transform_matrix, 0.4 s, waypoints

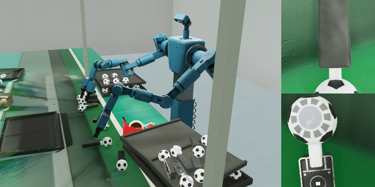R 731 -293 95, 42 13 -90, 35 -94 2, 72. L 745 314 96, 42 -11 -90, -31 -95 -3, 72. Camera 981 1742 866, -32 -88 -34, -94 34 0
right matrix: 0.840 0.346 0.419 0.731 0.320 -0.938 0.132 -0.293 0.439 0.023 -0.898 0.095; gripper: 0.072
left matrix: 0.850 -0.312 0.424 0.745 -0.292 -0.950 -0.114 0.314 0.438 -0.027 -0.898 0.096; gripper: 0.072

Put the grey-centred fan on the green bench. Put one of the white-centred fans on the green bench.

right matrix: 0.816 0.355 0.456 0.701 0.335 -0.934 0.128 -0.294 0.471 0.048 -0.881 0.057
left matrix: 0.887 -0.287 0.362 0.752 -0.268 -0.958 -0.103 0.306 0.376 -0.006 -0.926 0.041
